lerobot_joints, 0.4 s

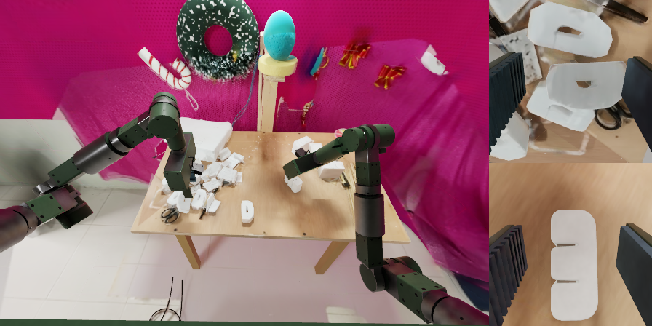R joints 134 -95 -97 -97 11 111 -11, 624 -163 75, 46 22 -86, 45 -89 0, 48. L joints -142 -81 150 -104 -55 117 13, 545 176 89, 0 0 -100, -100 -1 0, 56. Torso joints 572. Base. Head 0 46. Camera 142 2 608, 70 1 -72, 1 -100 0
{"right_j1.pos": 133.7, "right_j2.pos": -94.5, "right_j3.pos": -97.3, "right_j4.pos": -97.1, "right_j5.pos": 11.3, "right_j6.pos": 111.1, "right_j7.pos": -11.0, "right_grip.pos": 56, "left_j1.pos": -142.5, "left_j2.pos": -81.2, "left_j3.pos": 149.6, "left_j4.pos": -103.6, "left_j5.pos": -55.3, "left_j6.pos": 116.8, "left_j7.pos": 13.3, "left_grip.pos": 66, "t1.pos": 571.7, "forward.pos": 0.0, "left.pos": 0.0, "turn_left.pos": 0.0, "pan.pos": 0.0, "tilt.pos": 45.8}

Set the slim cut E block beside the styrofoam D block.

{"right_j1.pos": 131.2, "right_j2.pos": -93.9, "right_j3.pos": -97.9, "right_j4.pos": -96.1, "right_j5.pos": 11.4, "right_j6.pos": 107.6, "right_j7.pos": -11.5, "right_grip.pos": 56, "left_j1.pos": -142.5, "left_j2.pos": -81.2, "left_j3.pos": 149.6, "left_j4.pos": -103.6, "left_j5.pos": -55.3, "left_j6.pos": 116.8, "left_j7.pos": 13.3, "left_grip.pos": 66, "t1.pos": 571.7, "forward.pos": 0.0, "left.pos": 0.0, "turn_left.pos": 0.0, "pan.pos": 0.0, "tilt.pos": 45.7}
